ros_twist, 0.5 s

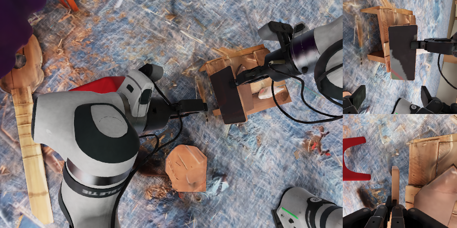R 514 -36 222, -2 48 -88, 1 -88 -48, 6. L 464 116 258, -12 -83 -54, -1 -54 84, 89. Camera 449 258 772, 4 -16 -99, -26 -96 14

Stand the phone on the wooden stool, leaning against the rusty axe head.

right_twist: {linear: {x: -0.001, y: -0.007, z: -0.010}, angular: {x: 0.00, y: 0.00, z: 0.00}}
right_gripper: {position: 0.000}
left_twist: {linear: {x: 0.001, y: 0.010, z: 0.007}, angular: {x: 0.00, y: 0.00, z: 0.00}}
left_gripper: {position: 0.089}
